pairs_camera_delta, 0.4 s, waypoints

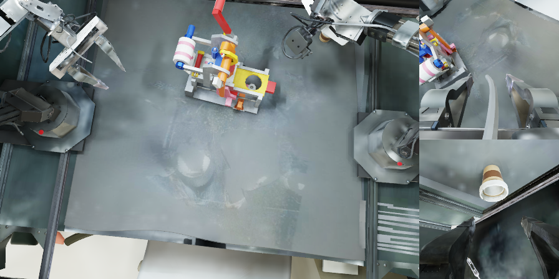R 328 -316 868, 37 -17 91, -62 -78 11, 58. L -222 -145 748, 59 51 62, -71 70 10, 47. Camera 919, 1 -19 -98

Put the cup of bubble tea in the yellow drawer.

R: position x=+8 y=+3 z=+36 rotation rx=-1.0 ry=+1.0 rz=+0.4 grip=+1 | L: position x=-6 y=+10 z=-7 rotation rx=+8.6 ry=+1.8 rz=+9.7 grip=+1
